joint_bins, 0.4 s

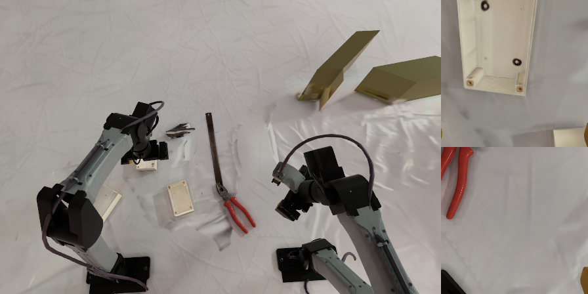R joints 11 61 62 -76 -12 -39, 186 -236 182, 20 26 -94, 79 -62 0, 93. L joints -18 110 92 -72 -5 -24, 348 213 108, 4 10 -99, 10 -99 -9, 93. Camera 42 -28 886, 39 -2 -92, -6 -100 0

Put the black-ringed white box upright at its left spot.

128 128 128 128 128 128 255 139 142 150 117 133 142 255
